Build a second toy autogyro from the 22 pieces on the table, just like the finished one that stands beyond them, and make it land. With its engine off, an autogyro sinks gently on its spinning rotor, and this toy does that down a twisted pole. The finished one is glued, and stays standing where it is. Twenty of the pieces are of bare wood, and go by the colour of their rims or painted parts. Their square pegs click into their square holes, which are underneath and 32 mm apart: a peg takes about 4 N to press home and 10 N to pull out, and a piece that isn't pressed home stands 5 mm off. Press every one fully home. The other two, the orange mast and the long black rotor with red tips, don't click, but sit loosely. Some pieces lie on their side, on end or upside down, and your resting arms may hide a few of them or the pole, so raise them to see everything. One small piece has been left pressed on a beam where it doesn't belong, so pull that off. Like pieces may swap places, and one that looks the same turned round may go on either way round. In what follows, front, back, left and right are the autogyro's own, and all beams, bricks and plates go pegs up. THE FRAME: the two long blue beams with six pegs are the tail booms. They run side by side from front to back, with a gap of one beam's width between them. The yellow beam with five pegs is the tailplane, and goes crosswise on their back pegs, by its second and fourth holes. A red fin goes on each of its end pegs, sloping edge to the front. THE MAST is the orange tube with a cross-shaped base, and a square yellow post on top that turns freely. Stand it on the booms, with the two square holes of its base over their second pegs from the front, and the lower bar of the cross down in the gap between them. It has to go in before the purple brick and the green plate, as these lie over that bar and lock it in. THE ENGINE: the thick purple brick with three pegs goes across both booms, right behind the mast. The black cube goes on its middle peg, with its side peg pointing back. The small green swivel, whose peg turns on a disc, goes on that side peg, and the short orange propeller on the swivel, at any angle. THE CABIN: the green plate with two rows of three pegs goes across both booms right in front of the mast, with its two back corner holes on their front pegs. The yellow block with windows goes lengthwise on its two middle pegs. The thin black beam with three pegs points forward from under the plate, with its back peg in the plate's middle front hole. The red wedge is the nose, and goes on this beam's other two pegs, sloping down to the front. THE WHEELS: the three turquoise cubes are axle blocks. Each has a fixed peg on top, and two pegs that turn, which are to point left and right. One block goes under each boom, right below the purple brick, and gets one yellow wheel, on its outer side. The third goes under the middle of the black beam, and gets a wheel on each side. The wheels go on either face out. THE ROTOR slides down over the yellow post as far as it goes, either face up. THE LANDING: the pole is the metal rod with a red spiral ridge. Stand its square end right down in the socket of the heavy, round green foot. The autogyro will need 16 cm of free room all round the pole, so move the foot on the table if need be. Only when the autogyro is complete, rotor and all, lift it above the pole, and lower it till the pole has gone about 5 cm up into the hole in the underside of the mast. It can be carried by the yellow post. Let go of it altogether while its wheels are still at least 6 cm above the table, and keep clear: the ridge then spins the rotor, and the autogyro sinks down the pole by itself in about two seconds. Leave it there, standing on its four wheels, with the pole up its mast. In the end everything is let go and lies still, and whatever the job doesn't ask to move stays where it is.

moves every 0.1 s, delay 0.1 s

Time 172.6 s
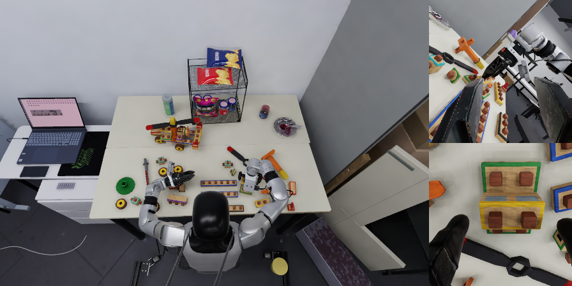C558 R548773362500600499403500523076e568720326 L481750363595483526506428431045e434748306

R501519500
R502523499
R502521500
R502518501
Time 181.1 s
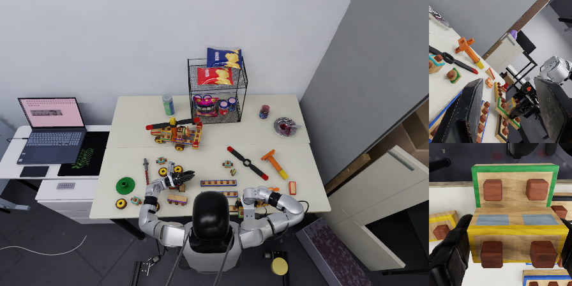C558 R542778331499600500400499497063e580718310 L481750363595483526506428431045e434748306

R501503499499501499490
R502506498
R502508497498501499490
R502509496
R502509496497500499490
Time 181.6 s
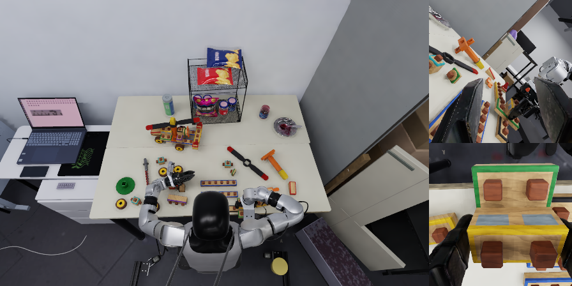C558 R542780331499600499400499498063e580718310 L481750363595483526506428431045e434748306

R502507496
R502507496
R502506496
R502506496
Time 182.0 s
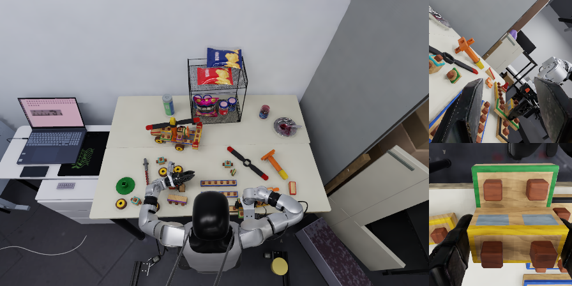C558 R542780331500600499400500496063e580719311 L481750363595483526506428431045e434747306

R502506496
R502506496
R502506496
R502506496
R502506496
R502506496
R502506496
R502506496
R502506496
R501503498499501500490 L500498499503502507500
R501500500 L499495498507504514500
R500499501500501500490 L500493496509506519500
R500499501 L501493496509507520500
R501499501501501500515 L501494496509507521500
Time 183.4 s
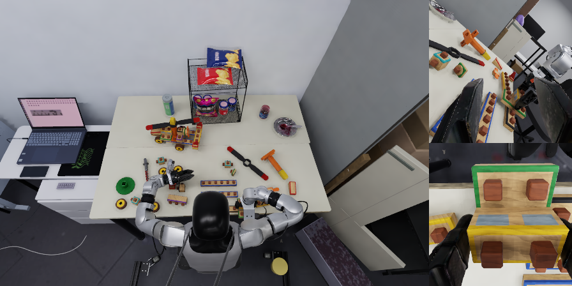C558 R542780331500600499400500496063e580719311 L480748362598496521513435426045e431743307

R500499501501501500515 L501494497509506521500
R500489501501501500512 L500495497510506521500
R500479501 L499495497510506521500
R496471510501499499500 L498495498509506519500
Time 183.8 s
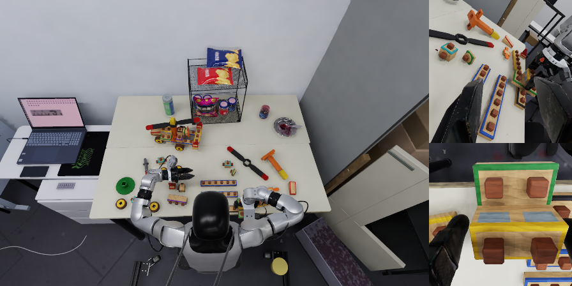C558 R542778331500600500400500497076e579718311 L480746361597519514522448417045e429736310

R492469518501498498500 L499496498507505517500
R491473521501498498500 L499497498506504514500
R493476525502498496466 L498497498506503514500
R493478530503497495466 L498496500507503514500
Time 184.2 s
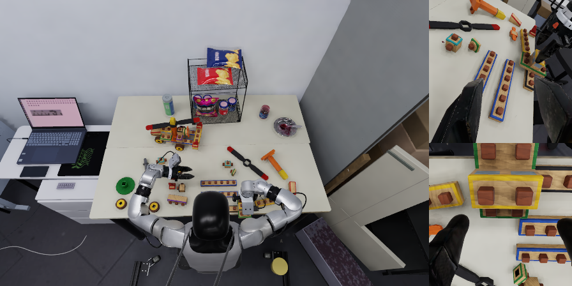C558 R539768337503600502400503494070e577714315 L479744360593536510525460412045e427730312

R493478535504496494480e481485525 L497495500507503514500
R498486523502499496500e487483515 L498498501504502509500
R503489523502498494500 L498500501502501505500
R504491527503497493500 L499500502
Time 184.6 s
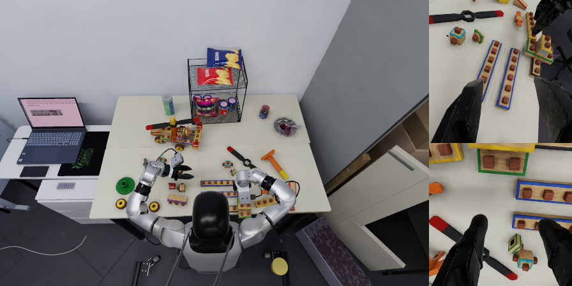C558 R537761348508599508401509490043e571710323 L479743359588547509526469409045e427727313

R503485539506495491500 L499499502
R509486542508494490500e478485516 L499498502
R514488543509493489500e479484514 L499498502
R518492538508494489500 L499498502
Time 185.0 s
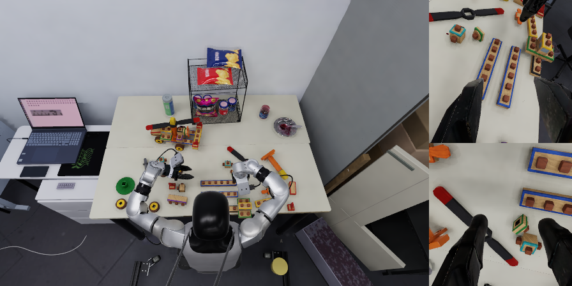C558 R537757360517597515403520483043e565708328 L479743359587548509526469409045e427727313

R522498534507494488500 L499498502
R526498535509493488500 L499498501
R523497531509494489500
R527500527509494490500
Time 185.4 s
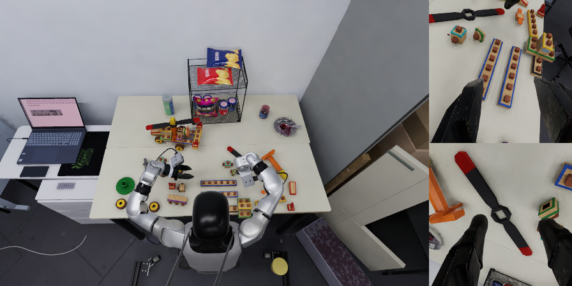C558 R544758371528593525409534477043e560708331 L479743360587549509526470408045e427726313

R531503526510493489500
R532503524510493489500e503501498
R535503521510494489500e507500495
R538506518509494489500
